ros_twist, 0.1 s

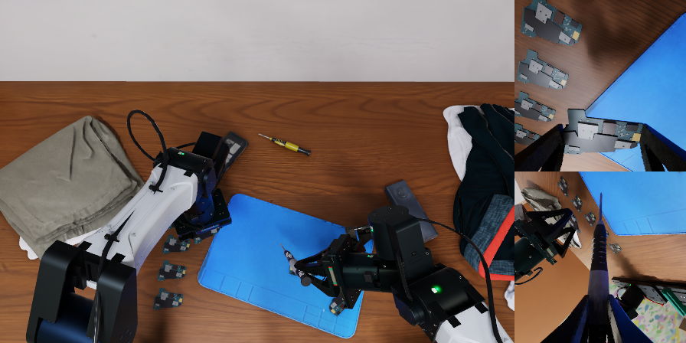R 194 -41 176, 19 80 -57, -68 -32 -66, 15. L 300 147 87, 0 0 -100, 37 -93 0, 58. Camera 23 35 837, 48 1 -88, 1 -100 0

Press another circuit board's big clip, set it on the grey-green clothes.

right_twist: {linear: {x: 0.101, y: -0.111, z: 0.001}, angular: {x: 0.01, y: 0.00, z: -0.54}}
right_gripper: {position: 0.000}
left_twist: {linear: {x: 0.000, y: 0.155, z: -0.022}, angular: {x: 0.00, y: 0.01, z: -0.22}}
left_gripper: {position: 0.047}
